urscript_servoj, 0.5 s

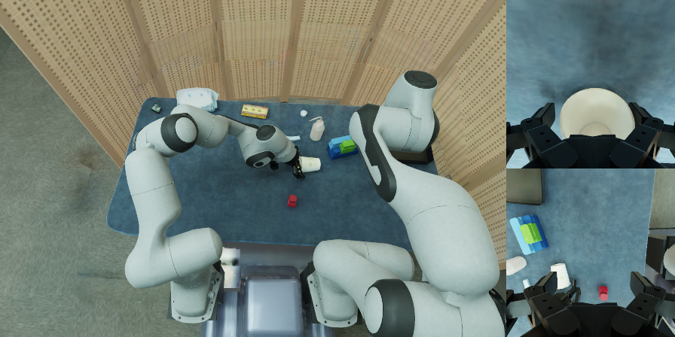R joints -4 -41 -7 -147 -5 108 39, 334 -319 357, 2 -1 -100, -100 1 -2, 85. L joints 21 58 -49 -120 65 170 148, 465 -159 24, 6 -52 -85, 99 10 1, 85. Camera -161 37 1158, 47 1 -88, 3 -100 0
servoj([-0.0613, -0.7097, -0.1141, -2.5727, -0.0836, 1.8828, 0.6727]) # right
rq_move(0) # right
servoj([0.3684, 1.0157, -0.8580, -2.0993, 1.1429, 2.9592, 2.5780]) # left
rq_move(1) # left

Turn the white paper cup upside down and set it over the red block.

servoj([0.3623, 1.0589, -0.8642, -2.0604, 1.1722, 2.9378, 2.5482]) # left
rq_move(0) # left
